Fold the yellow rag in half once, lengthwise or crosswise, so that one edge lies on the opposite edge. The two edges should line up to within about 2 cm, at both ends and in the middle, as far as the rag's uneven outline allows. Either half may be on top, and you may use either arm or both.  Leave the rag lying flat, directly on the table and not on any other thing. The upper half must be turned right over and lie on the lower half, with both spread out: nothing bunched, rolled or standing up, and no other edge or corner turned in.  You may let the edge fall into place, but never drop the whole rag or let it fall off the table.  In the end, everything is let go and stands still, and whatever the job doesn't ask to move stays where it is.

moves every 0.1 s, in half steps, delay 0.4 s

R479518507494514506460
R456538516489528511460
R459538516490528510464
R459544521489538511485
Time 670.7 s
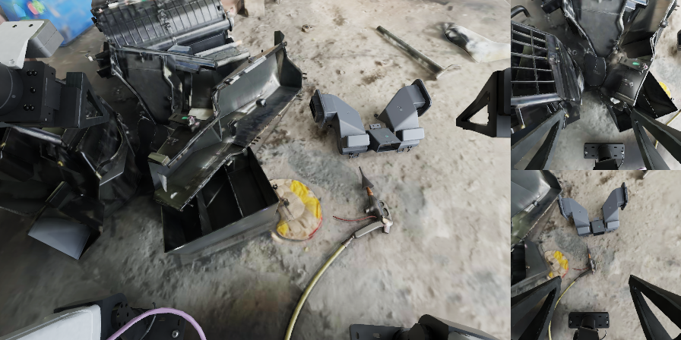C559 R577558303501588548600502495090 L431560312503589546600498496090

R460544528490548513491
R469536525493540510500
R462542527492544511500
R460544528490550513500
R465534524493542510500
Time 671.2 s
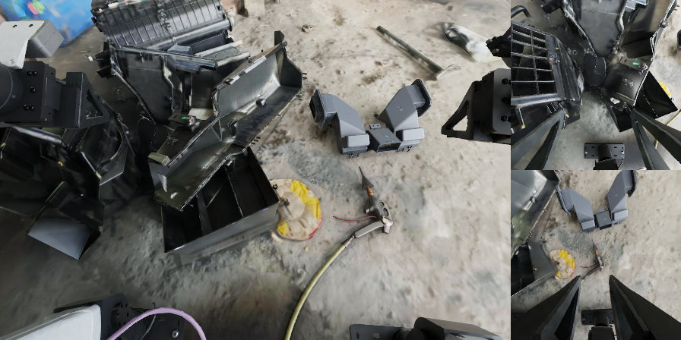C559 R569564304501591541599506484037 L431560312503589546600498496090

R459542524492544511500
R458546525490550513500
R463538520493540510500
R459544524490544510500
R455546525490548513500
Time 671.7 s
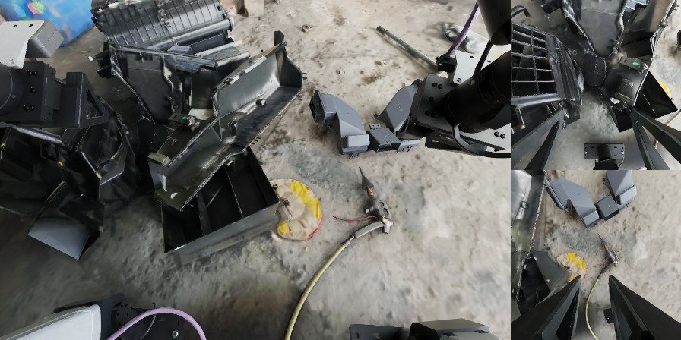C559 R559573309502595531591511461036 L431560312503589546600498496090

R462538521493538510500
R455540525492542511500
R449540525490546513500
R456532521493538510500
R446536525493540513500
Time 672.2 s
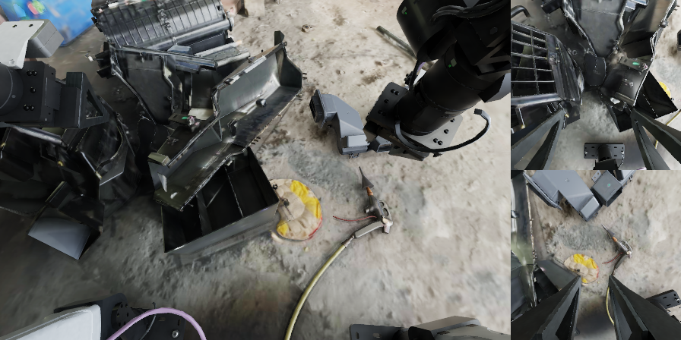C559 R550581311502597523581512442036 L431560312503589546600498496090

R442534527493544516500
R450526524494536514500
R445534527492540514500
R441538525490544516500
R448528524492536514500
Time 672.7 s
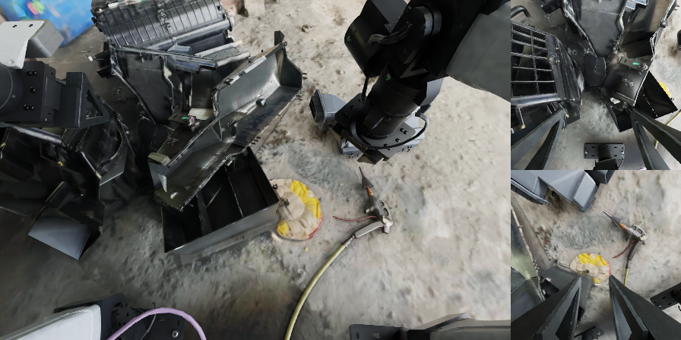C559 R542590314501599515565510425036 L431560312503589546600498496090

R443536523490538516500
R439538524489542517500
R448528521492536514500
R443534520489536514500
R449532517490536513500
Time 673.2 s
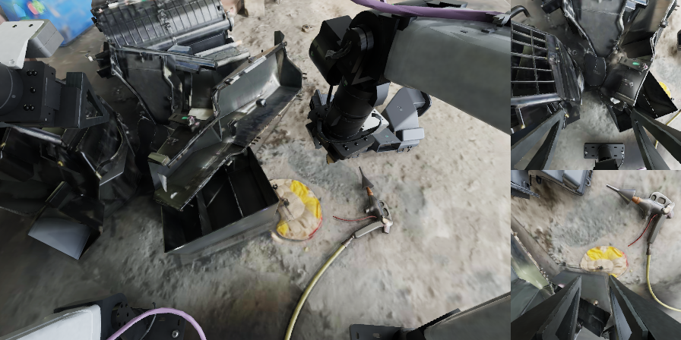C559 R532598318497600508546509412036 L431560312503589546600498496090

R448532518489534511500
R460524511492526508500
R465520510492522508500
R472514508493520507500
R472516508493518507500
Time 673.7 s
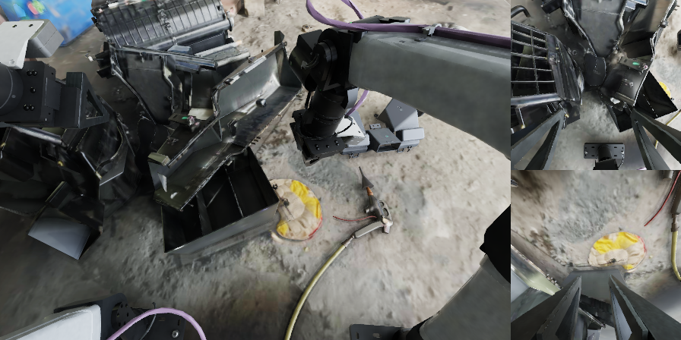C559 R523605322490599503526506404036 L431560312503589546600498496090

R473518507492516506500
R473518504492514506500
R476514504493514504500
R477512503493512504500
R479512504493512504500
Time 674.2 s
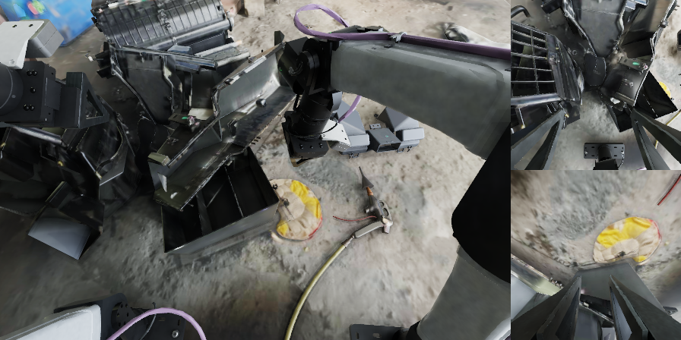C559 R518609324487599501513503401036 L431560312503589546600498496090

R480512503494510503500
R486510500496506501500
R490506499
R492506497
R494506497
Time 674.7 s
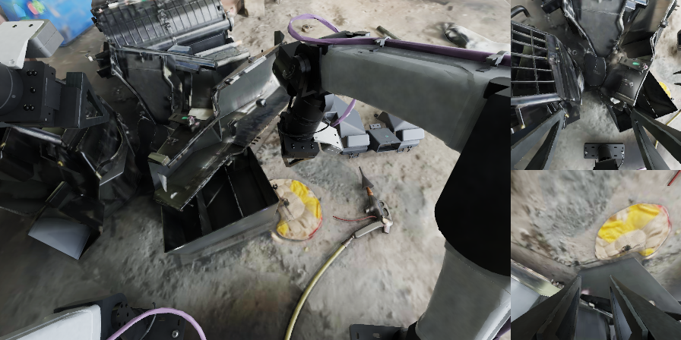C559 R515611326484599500506501400036 L431560312503589546600498496090

R494506497
R494506497
R494506494
R496506496
R496506496
R494506494
R494506494
R494506494
R494506494
R494530497
R494556500494498500500
R496578501497496500500
R499590499496494499500
R499594499
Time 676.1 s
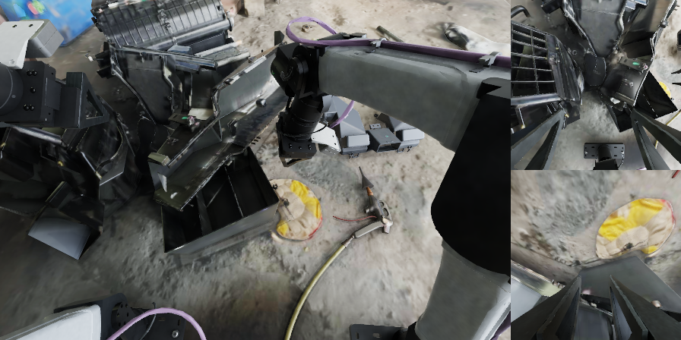C559 R514612326483599500504501400036 L431560312503589546600498496090

R497594503
R499570501
R499558501
R497550503
R500546500
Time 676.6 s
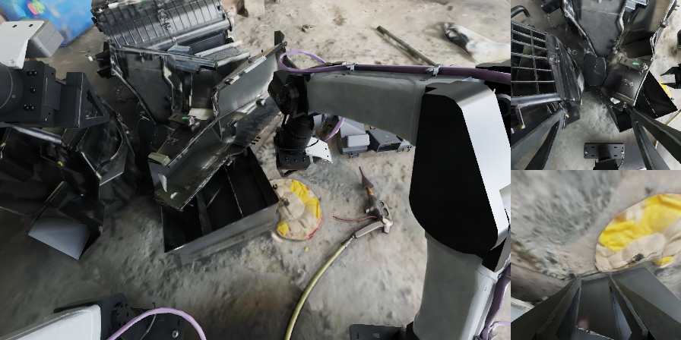C559 R513625326484599498505498400036 L431560312503589546600498496090

R501544493
R504536490
R504534487
R506534489496498499464
R506532489496498499464
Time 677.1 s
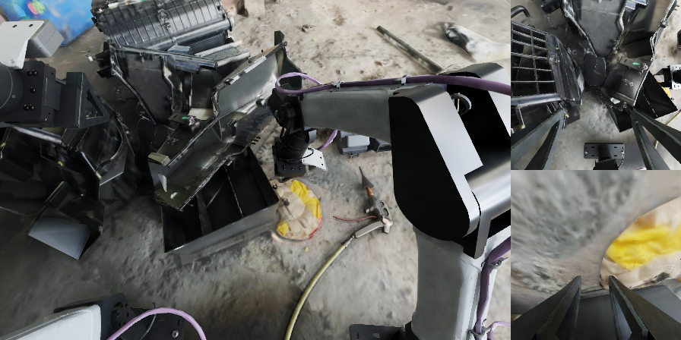C559 R512634327483599500505501400036 L431560312503589546600498496090

R503530500501498499484
R503530508504498499492
R503530508504498499492
R503528508504498499492
R504500510508496500492
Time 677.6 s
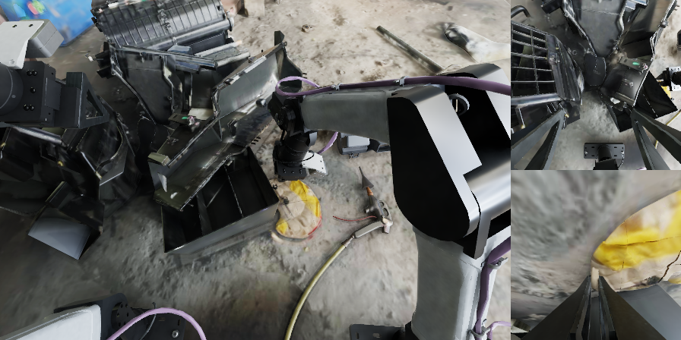C559 R512635325482598496505497400009 L431560312503589546600498496090

R504472510511496500492
R506446500524494504492
R510420490537490508492
R511404477548490511492
R507400479555488513492
R501430493544492510492
R500462508530494504492
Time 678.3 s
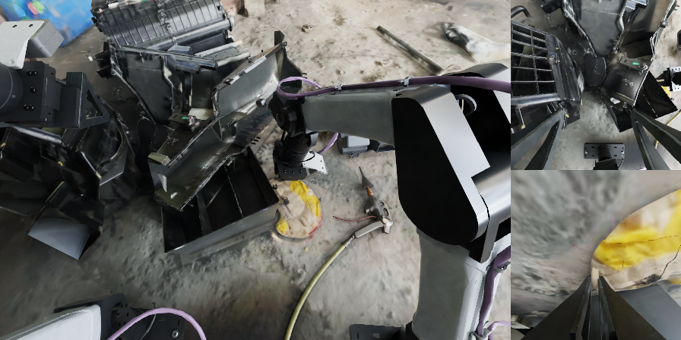C559 R513633324481598499506500400009 L431560312503589546600498496090

R499484521518496501492
R503496514511498497492
R504498507508498497492
R506498503506498497492
R506498503506498497492
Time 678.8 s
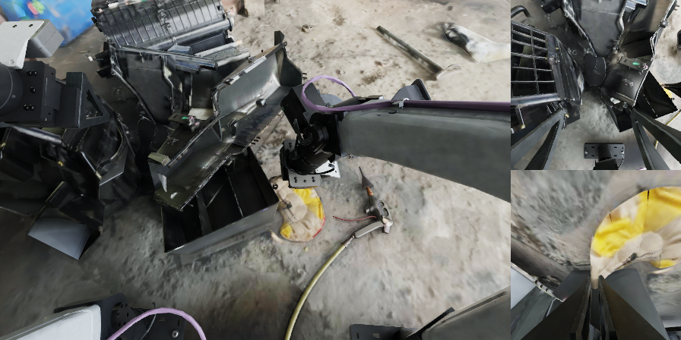C559 R514620319474595519509522403009 L431560312503589546600498496090

R506498500506498497492
R506498500506498497492
R507498501506498497492
R506496503506498497492
R506496503506498497492
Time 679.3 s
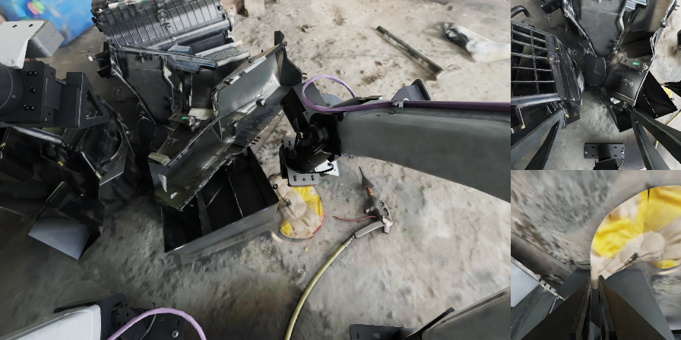C559 R513620320473594521509524403009 L431560312503589546600498496090

R506496503506498497492
R506496503506498497492
R511478480520496497492
R516460459535494499492
R520450438547492499492
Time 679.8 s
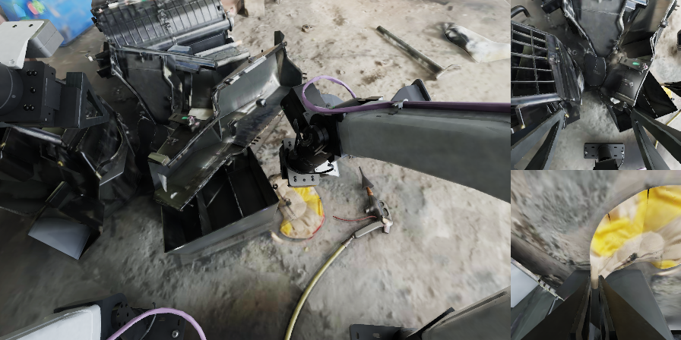C559 R513620320473594521509524403009 L431560312503589546600498496090

R517442443557494503492
R508456477545498503492
R510476476544500501492
R510488470547500499492
R516504448549500499492
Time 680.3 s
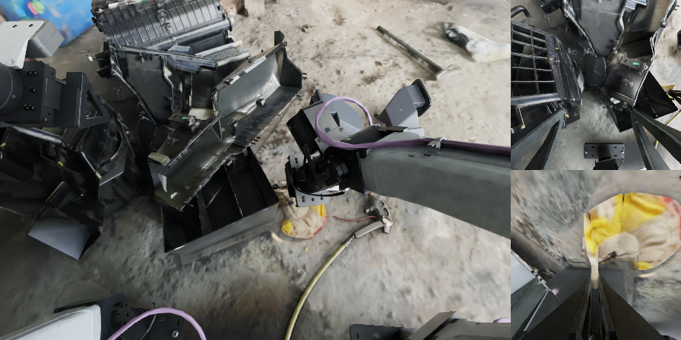C559 R517618309474591531514535407009 L431560312503589546600498496090

R516502451554502500492
R511502469554506503492
R510508479552508504492
R508506492547510507492
R506504500542510508492
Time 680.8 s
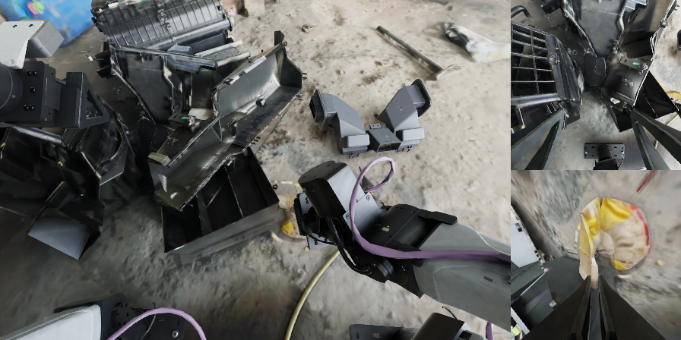C559 R520619295473582551521556420009 L431560312503589546600498496090

R500492511535512513492
R496488516530510513492
R494482517521510513492
R496480516517508511492
R496480516513508510522
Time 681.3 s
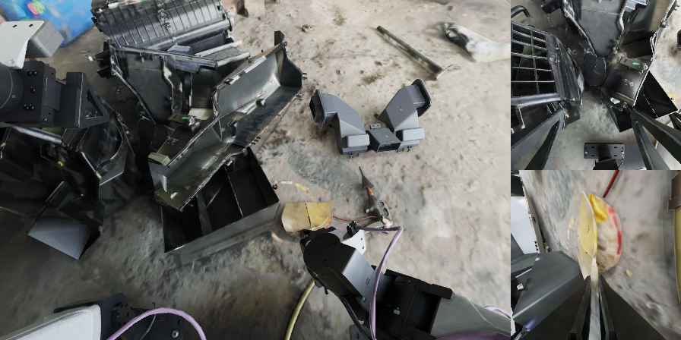C559 R523627285473568568526573437009 L431560312503589546600498496090

R499488510510506507522
R500492508506506506518
R501494507504504504500
R501492507504504504500
R503494506504504504500
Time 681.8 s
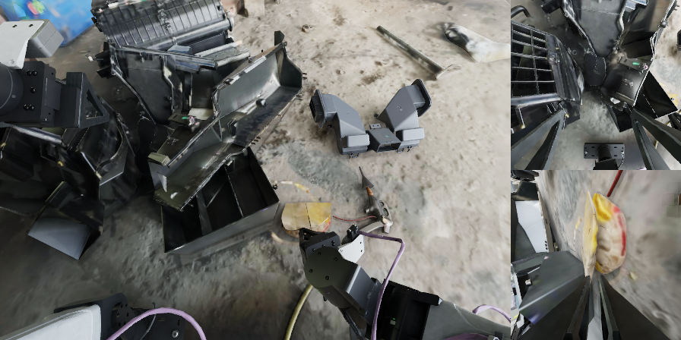C559 R522626287472562573522579442029 L431560312503589546600498496090

R508476494494500497500
R514458483487496490500
R520426486475500494500
R527418487463502494500
R542432492452508492500
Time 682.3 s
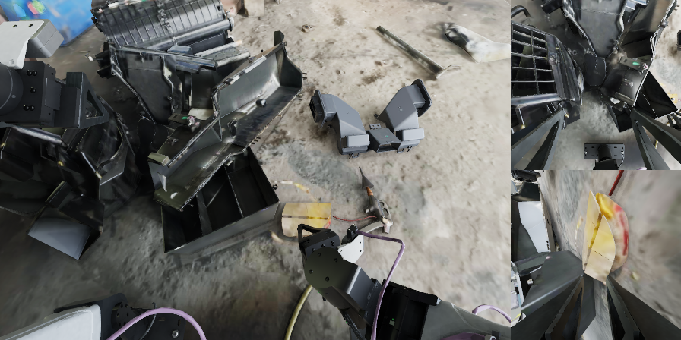C559 R522626286472562574521579442029 L431560312503589546600498496090

R548448489446508492500
R535480479455502492500
R520504475467498493500
R508520472479494493500
R504512482487494496500
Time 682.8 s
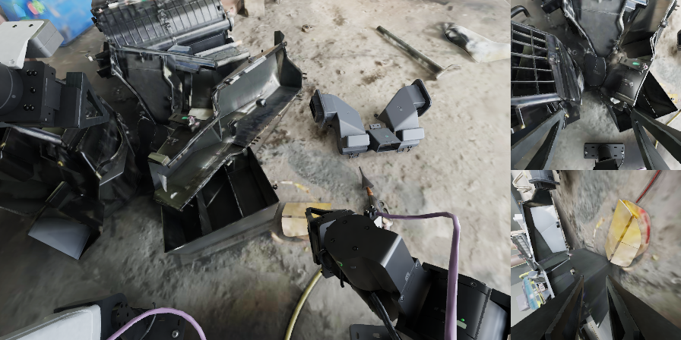C559 R524606289471567569515574435029 L431560312503589546600498496090

R500500492494496500500
R497494497
R497492500
R497490500
R497490503
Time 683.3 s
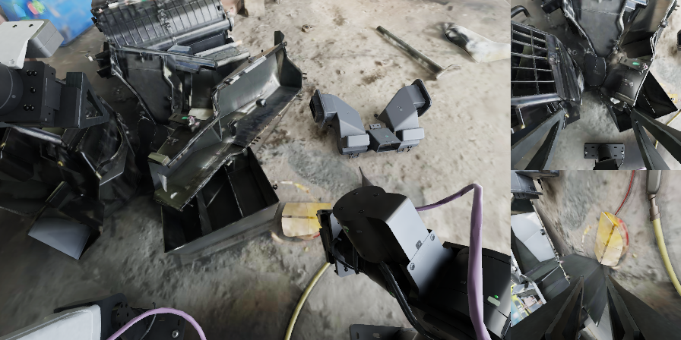C559 R528606286476578557517561423029 L431560312503589546600498496090

R497490503
R497490503
R496490501
R497490503
R497490503
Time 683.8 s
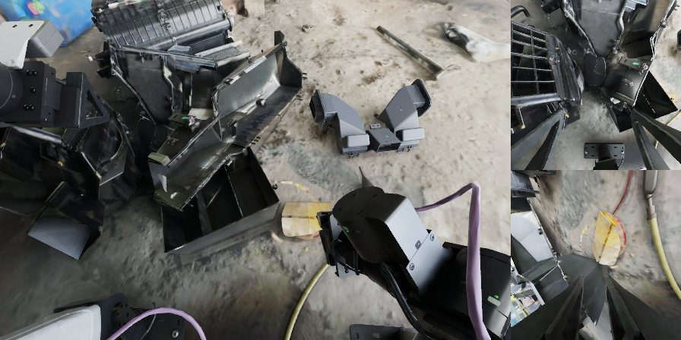C559 R528606286475579556517560422029 L431560312503589546600498496090

R497490503
R497490503
R497490503
R497490503
R497490503
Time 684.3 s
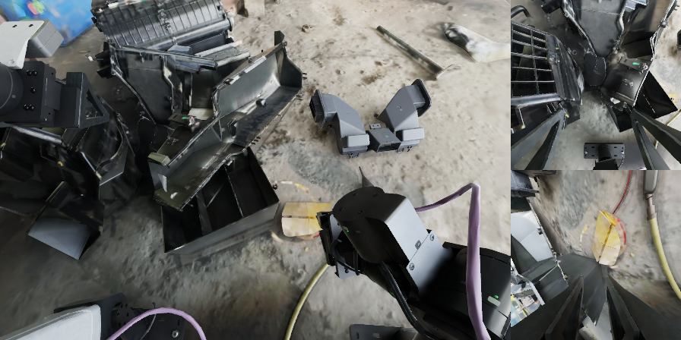C559 R528606286475579556518560422029 L431560312503589546600498496090

R497490503
R497490503
R497490503
R499490504
R499490504
